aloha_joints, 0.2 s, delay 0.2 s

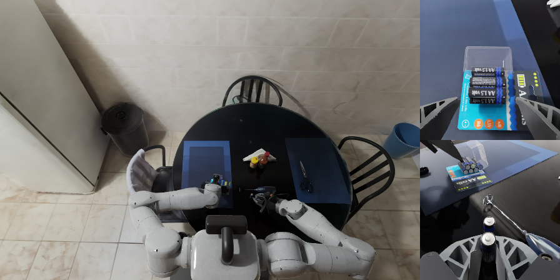R joints -99 -13 57 -109 48 -2 16, 351 -203 42, 50 64 -58, 79 -61 0, 13. L joints 34 -56 0 -111 -107 13 72, 419 20 49, 57 -10 -82, -17 -99 0, 63. Camera -139 45 1331, 56 1 -83, 2 -100 0
[0.597, -0.980, -0.001, -1.929, -1.861, 0.221, 1.258, 0.79, -1.730, -0.219, 0.988, -1.908, 0.844, -0.035, 0.283, 0.17]

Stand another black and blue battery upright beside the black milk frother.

[0.603, -1.020, 0.014, -1.818, -1.832, 0.226, 1.184, 0.78, -1.721, -0.264, 0.975, -1.869, 0.809, -0.038, 0.296, 0.13]
